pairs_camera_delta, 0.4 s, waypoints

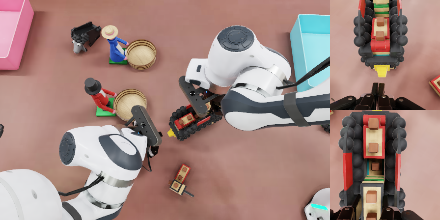R 148 -17 818, 2 36 93, -49 -81 32, 31. L -24 85 822, 53 1 85, 46 83 -30, 1. Camera 896, -2 -36 -93

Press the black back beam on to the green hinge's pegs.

R: position x=+6 y=+10 z=+14 rotation rx=-1.5 ry=+0.6 rz=-1.2 grip=-31 | L: rotation rx=+0.0 ry=-0.1 rz=-0.1 grip=-1
